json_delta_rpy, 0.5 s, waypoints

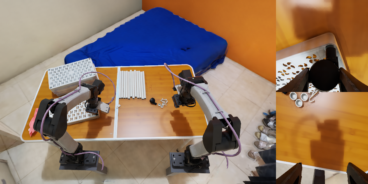R 275 -262 167, 9 2 -100, 25 -97 0, 54. L 272 259 79, 3 19 -98, -99 12 -1, 36. Camera -137 -37 947, 53 2 -85, 2 -100 -1

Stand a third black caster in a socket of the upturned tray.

{"right": {"position": {"x": 0.0, "y": 0.0, "z": 0.3}}, "left": {"position": {"x": -1.5, "y": 2.4, "z": -4.6}, "rotation": {"roll": 0.0, "pitch": 0.1, "yaw": -0.3}, "grip": 0.00}}
